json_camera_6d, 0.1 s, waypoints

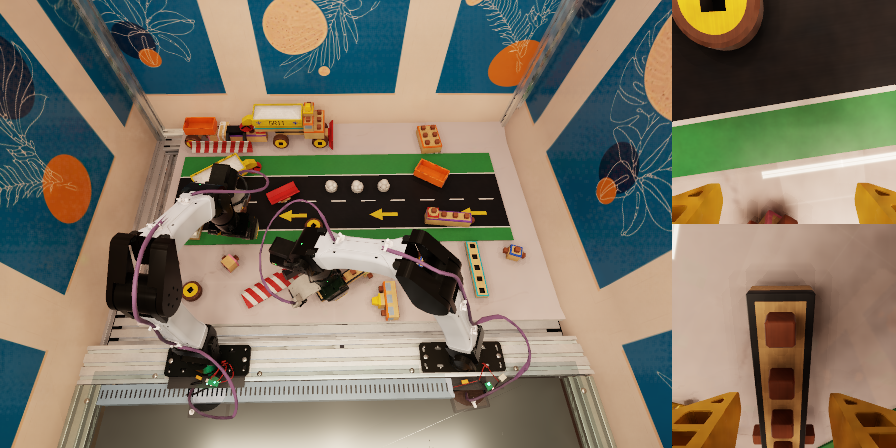R -8 149 945, 21 37 91, -51 -75 42, 43. L -266 19 1005, 3 31 95, 99 12 -7, 64. Camera 943, 0 -50 -87
{"right": {"position": [-0.008, 0.149, 0.945], "rotation": [-0.832, 0.554, -0.031, -0.514, -0.748, 0.420], "gripper": 0.043}, "left": {"position": [-0.266, 0.019, 1.005], "rotation": [0.138, -0.942, 0.304, 0.990, 0.122, -0.071], "gripper": 0.064}}

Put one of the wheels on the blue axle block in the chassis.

{"right": {"position": [-0.003, 0.154, 0.955], "rotation": [-0.829, 0.559, -0.019, -0.510, -0.743, 0.433], "gripper": 0.042}, "left": {"position": [-0.266, 0.019, 1.005], "rotation": [0.143, -0.943, 0.301, 0.989, 0.125, -0.076], "gripper": 0.065}}
